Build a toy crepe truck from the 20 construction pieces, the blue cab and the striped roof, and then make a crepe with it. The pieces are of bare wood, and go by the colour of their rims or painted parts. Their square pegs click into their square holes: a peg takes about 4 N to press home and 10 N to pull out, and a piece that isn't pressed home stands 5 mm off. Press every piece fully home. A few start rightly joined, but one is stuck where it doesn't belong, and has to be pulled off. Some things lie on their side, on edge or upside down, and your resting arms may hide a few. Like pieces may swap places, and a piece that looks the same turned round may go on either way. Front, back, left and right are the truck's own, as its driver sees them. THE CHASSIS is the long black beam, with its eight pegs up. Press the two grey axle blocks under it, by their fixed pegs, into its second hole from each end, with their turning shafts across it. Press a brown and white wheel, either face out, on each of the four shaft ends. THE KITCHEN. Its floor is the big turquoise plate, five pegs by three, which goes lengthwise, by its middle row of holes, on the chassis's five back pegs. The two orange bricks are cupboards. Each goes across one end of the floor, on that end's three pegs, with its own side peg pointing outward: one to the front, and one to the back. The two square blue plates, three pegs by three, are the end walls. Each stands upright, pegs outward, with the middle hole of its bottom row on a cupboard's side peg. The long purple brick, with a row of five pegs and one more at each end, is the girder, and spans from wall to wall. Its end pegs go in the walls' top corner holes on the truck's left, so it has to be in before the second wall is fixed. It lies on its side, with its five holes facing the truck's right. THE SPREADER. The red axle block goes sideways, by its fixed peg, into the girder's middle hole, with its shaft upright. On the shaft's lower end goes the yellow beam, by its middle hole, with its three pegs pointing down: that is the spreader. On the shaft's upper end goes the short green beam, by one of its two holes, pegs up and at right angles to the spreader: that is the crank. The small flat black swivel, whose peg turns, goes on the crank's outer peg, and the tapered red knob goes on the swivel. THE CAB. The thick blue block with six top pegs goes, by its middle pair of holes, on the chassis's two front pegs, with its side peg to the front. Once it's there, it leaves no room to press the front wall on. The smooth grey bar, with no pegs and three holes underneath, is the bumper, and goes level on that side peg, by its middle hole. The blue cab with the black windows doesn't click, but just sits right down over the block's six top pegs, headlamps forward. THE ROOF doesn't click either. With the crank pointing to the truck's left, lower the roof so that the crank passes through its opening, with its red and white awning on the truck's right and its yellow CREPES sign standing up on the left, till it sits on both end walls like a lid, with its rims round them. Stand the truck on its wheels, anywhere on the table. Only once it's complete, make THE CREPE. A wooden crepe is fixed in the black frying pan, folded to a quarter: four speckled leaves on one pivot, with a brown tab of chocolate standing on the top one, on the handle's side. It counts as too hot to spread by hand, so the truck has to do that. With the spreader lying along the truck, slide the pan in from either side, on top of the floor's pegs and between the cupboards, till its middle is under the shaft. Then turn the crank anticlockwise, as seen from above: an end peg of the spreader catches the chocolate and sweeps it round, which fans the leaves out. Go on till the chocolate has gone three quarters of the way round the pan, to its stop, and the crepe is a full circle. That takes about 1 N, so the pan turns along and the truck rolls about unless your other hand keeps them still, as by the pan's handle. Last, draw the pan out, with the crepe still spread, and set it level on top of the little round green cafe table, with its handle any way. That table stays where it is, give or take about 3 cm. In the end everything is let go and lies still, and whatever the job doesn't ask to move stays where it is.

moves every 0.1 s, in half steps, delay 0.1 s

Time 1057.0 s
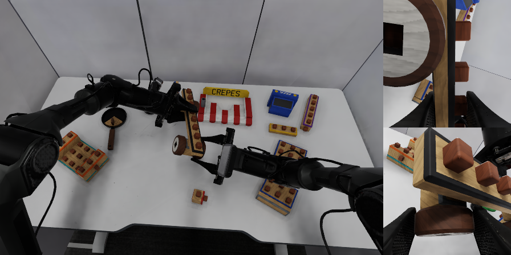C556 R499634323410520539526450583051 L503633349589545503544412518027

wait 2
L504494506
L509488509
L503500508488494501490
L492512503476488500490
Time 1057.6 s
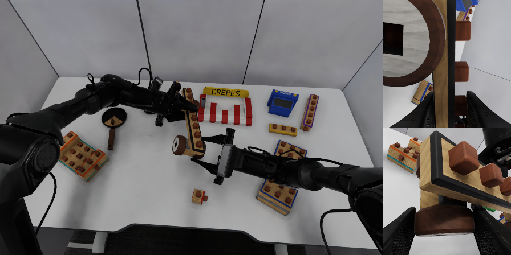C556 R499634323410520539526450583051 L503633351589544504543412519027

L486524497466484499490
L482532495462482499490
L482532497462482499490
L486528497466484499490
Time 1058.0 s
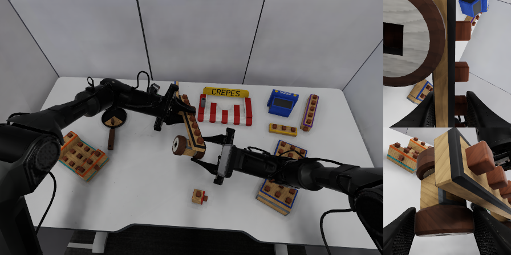C556 R499634323410520539526450583051 L501637350589545504541416537027

L488524497472486498490
L490520497476490498490
L492518497478490500490
L492516497480492500490
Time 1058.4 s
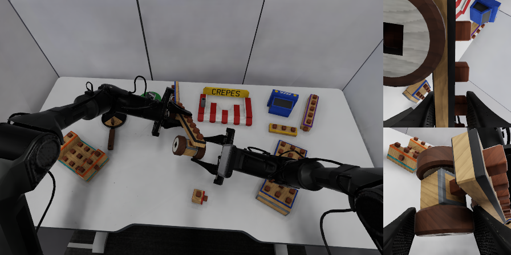C556 R499635323410520539526450583051 L499641350589545504537423552027

L494516496480492500490
L494514496482492499490
L496508494488496499490
L498504494494498498490
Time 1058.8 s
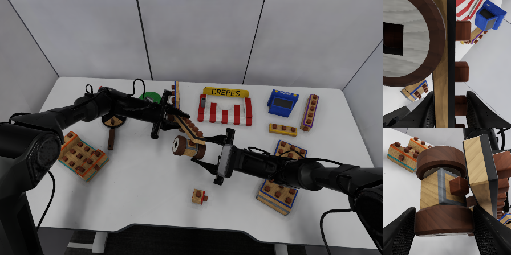C556 R499635323410520539526450583051 L498644349589545504534428560027

L500500494
L500500496
L502498496
L502498496
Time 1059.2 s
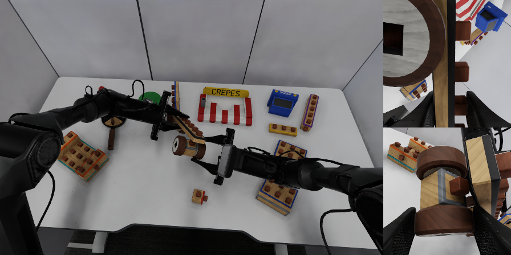C556 R499635323410520539526450583051 L497644349589545504533429562027

L502498496
L502498496
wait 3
L502500494
L503500490
L501500490
L501498492
L504498494
L504498496
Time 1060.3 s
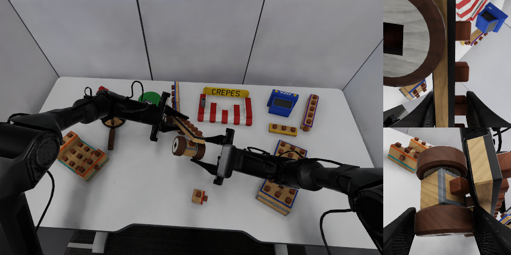C556 R499635322410520539525450583051 L497645349589545505532429563027

L504498496
L504498494
L504498496
L504498496
L504498496
L504498496
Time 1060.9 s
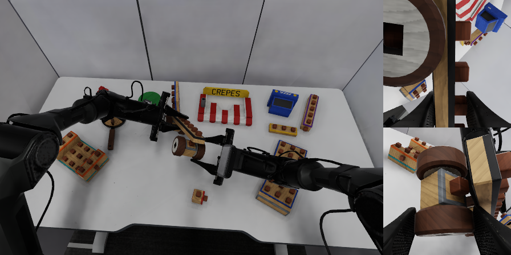C556 R499635322410520539525450583051 L497644349589545505532429562027

L504500496
L504500496
L504500496
L502500496
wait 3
L504494502504506502490
L510486503510510503490
L514472505520516502490
L519464507528518502490
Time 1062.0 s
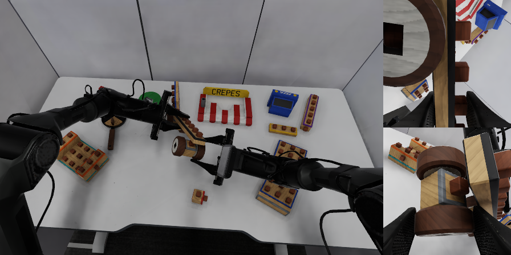C556 R499635322410520539525450583051 L498643349589546504535427558027

L519460507534518499490
L518458505538518499490
L516458503540518499490
L516458503540518499490
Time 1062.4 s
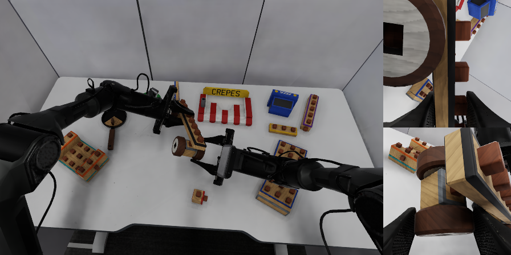C556 R499635322410520539525450583051 L501638349589546502541418540027

L512464503536516497490
L508470503530512498490
L498482506518506497490
L493492511510500497490
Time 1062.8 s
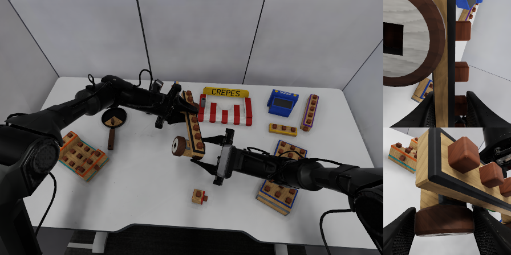C556 R499635322410520539525450583051 L504633349589545502544413521027

L491496511
L493496513
L491498513
L491498513
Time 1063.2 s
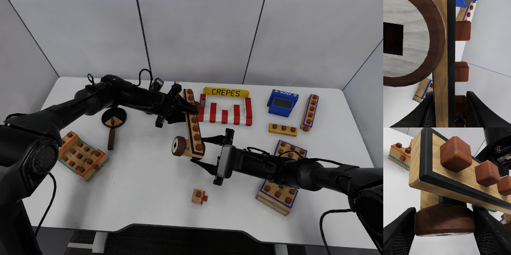C556 R499635322410520539525450583051 L504633348589545502544412517027

L491498513
L493498513
L493498513
L493498511
L495498508
L496498506
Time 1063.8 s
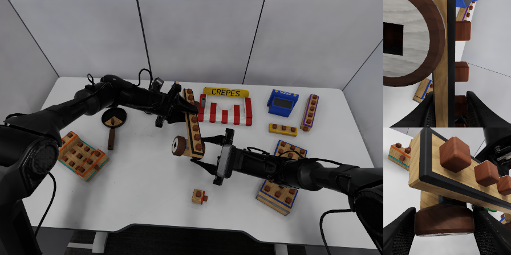C556 R499635322410520539525450583051 L504632349589545502544412517027

L498498506
L500498504
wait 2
L504494500
L508488497
L504492502
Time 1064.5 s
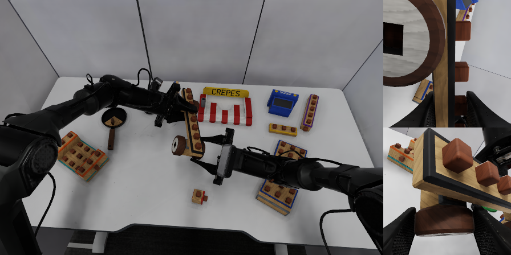C556 R499634322410519539525450583051 L503632349589545503543412518027

L498496506
L498496506
L500500502
hold
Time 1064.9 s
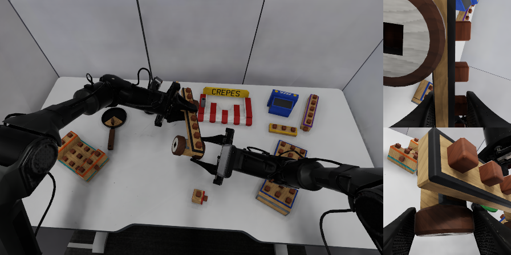C556 R499634322410519539525450583051 L503632350589545504543412518027

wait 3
L500502500
L498502500
hold
L498502498
